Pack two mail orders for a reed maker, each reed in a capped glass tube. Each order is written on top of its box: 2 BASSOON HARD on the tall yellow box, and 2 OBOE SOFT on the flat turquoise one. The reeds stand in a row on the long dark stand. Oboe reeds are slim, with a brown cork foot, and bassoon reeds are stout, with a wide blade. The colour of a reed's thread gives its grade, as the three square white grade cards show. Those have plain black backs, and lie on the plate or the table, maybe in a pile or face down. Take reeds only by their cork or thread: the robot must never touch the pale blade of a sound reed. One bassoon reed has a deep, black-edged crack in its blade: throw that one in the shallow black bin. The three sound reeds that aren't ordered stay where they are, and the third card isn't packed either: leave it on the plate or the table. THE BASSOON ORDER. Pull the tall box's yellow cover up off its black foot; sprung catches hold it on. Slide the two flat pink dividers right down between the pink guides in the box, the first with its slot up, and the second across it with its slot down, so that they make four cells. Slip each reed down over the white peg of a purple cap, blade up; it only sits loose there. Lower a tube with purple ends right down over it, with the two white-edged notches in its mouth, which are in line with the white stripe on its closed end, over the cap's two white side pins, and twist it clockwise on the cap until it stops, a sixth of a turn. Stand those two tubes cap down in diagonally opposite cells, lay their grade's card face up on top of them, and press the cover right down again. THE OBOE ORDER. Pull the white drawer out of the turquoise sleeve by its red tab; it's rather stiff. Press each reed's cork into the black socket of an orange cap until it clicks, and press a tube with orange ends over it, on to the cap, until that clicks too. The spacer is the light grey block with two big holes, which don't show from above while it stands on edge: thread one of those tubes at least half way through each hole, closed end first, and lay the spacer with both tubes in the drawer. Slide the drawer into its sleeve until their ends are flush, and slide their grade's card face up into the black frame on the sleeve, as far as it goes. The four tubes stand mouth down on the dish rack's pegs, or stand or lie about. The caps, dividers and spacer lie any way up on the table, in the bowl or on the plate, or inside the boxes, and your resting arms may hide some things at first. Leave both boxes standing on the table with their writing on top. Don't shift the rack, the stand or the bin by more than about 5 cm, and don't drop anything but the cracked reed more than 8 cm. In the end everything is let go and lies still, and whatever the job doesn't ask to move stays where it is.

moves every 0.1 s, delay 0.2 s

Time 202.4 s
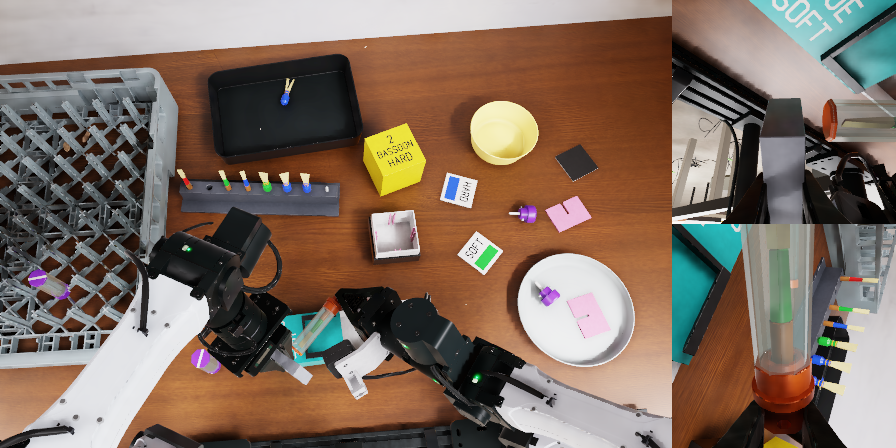C569 R497702302432549555463413532019 L478693277540587470559501581015

R500503500
hold
hold
hold
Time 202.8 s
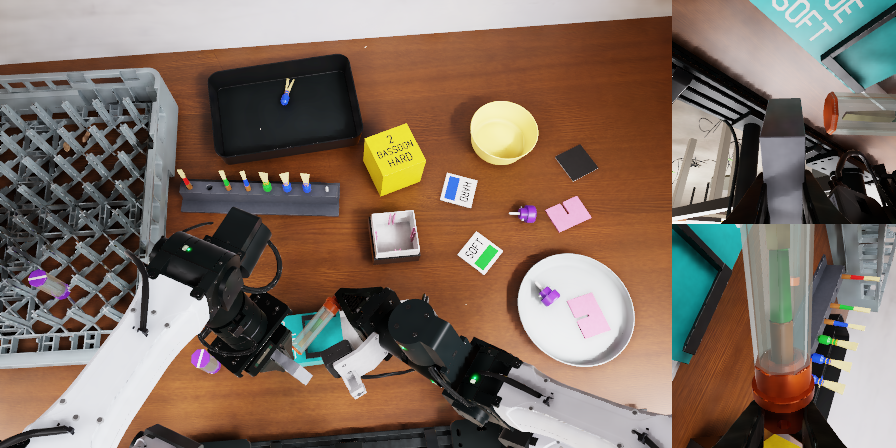C569 R497702302433550556462413531019 L478693277540587470559501581015

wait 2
R498495502500498500500
R496490504499497501500
R494485506499495501500
R490477508499494503500
R489475508501495504500
R491479505501496504500
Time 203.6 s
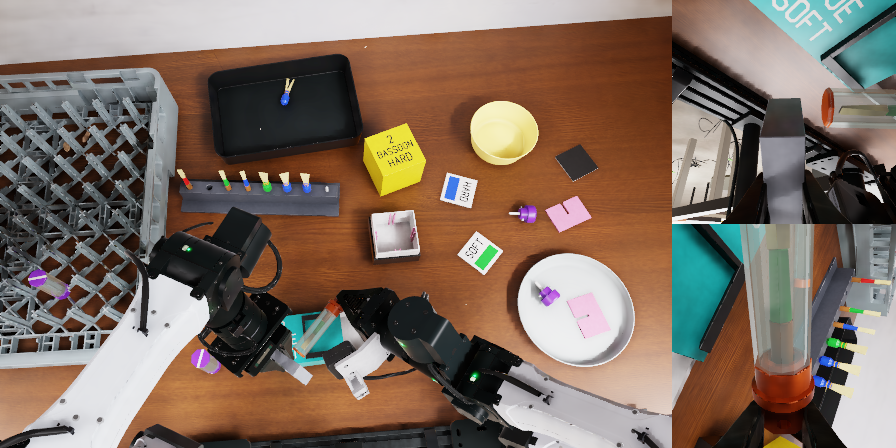C569 R498703302433553553458415532019 L478693277540587470559501581015

R494485504501498503500
R495485505501499503500
R495485506501499504500
R495485506501499504500
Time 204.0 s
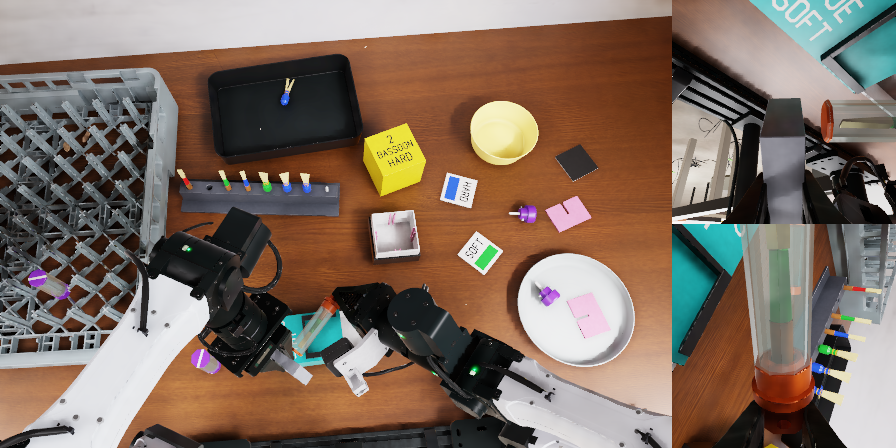C569 R496701302432552551458415531019 L478693277540587470559501581015

R496487504501499503500
R497491502
R499496501
R500498501
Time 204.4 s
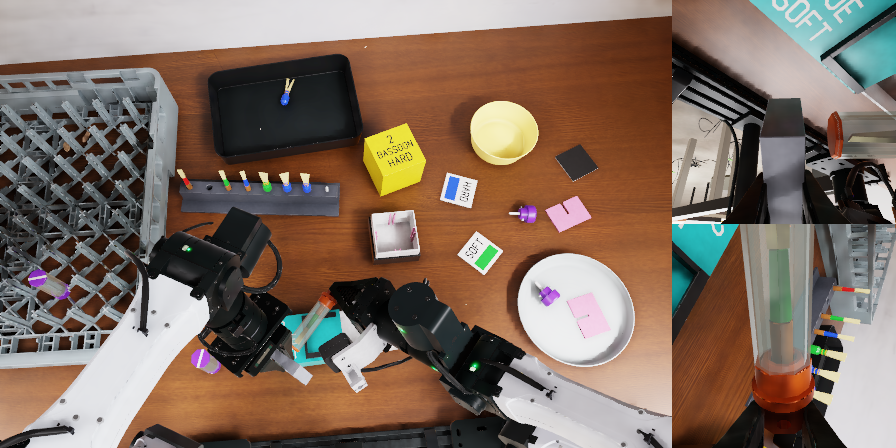C569 R495698304430550551460413530019 L478693277540587470559501581015

R500498501
hold
hold
hold
hold
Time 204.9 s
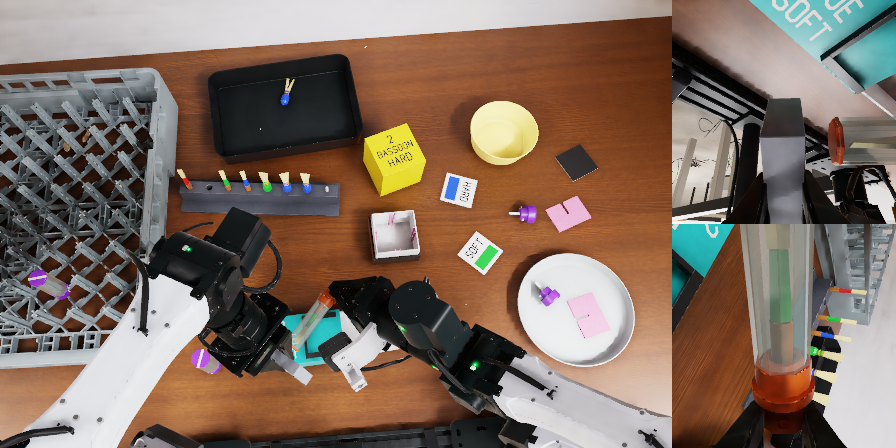C569 R495698304429550551460413530019 L478693277540587470559501581015

hold
L501500501
L503500503
L503500504
L503501504
L503501504
L503500504
